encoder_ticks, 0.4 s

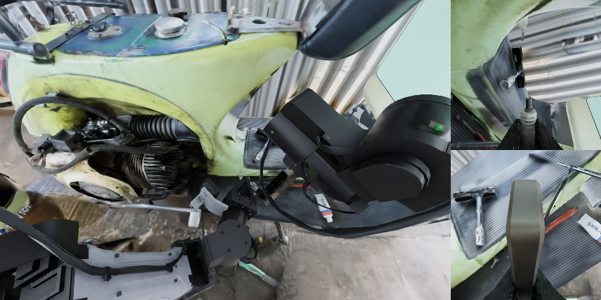R joints 46 85 83 -70 37 83, 285 -155 236, 60 -23 -77, -61 -75 -25, 11. L joints -66 107 39 58 -49 -80, 289 -29 135, 95 -29 -12, 3 -31 95, 11. Camera 70 16 553, 61 1 -79, 1 -100 0
2575,3009,2993,1256,2463,2998,11,1297,3266,2489,2712,1487,1133,11

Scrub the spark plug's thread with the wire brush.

2574,3009,2992,1254,2453,3000,0,1293,3260,2487,2696,1478,1136,0
